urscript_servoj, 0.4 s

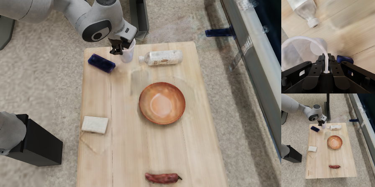R joints 24 22 8 -121 1 149 16, 509 330 114, 6 11 -99, -49 -86 -12, 6. Camera 558 -309 931, 3 45 -89, 100 -8 -1
servoj([0.4225, 0.3814, 0.1419, -2.1125, 0.0108, 2.5988, 0.2737])
rq_move(237)

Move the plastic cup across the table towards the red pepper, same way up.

servoj([0.4166, 0.2864, 0.1484, -2.1037, 0.0243, 2.4895, 0.2771])
rq_move(255)
